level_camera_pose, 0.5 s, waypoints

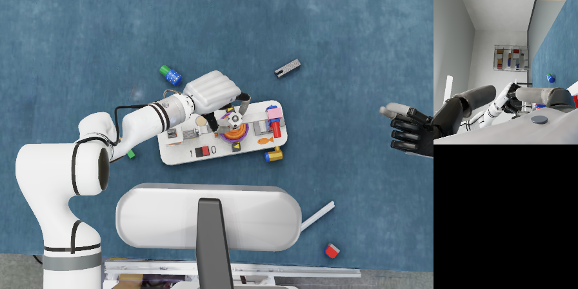R 348 903 215, -77 -5 63, -2 100 5, 21, tips -1 95 123, -16 115 150, -14 79 81, -30 80 71, -46 83 61. L 37 971 204, 52 71 -47, 67 1 74, 39, tips 1 87 128, 20 123 148, 18 80 82, 34 81 71, 54 79 71. Camera 1120, 0 99 15, 100 0 0
R587726304423495563498600505021t500500500i500500500m500500500r500500500l500500500 L509743301552571453567501574039t500500500i500500500m500500500r500500500l500500500

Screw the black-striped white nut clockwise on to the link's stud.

R587726304423495563498600505026t500501499i500499500 L510742302564571473539500592045t500501499i500499500
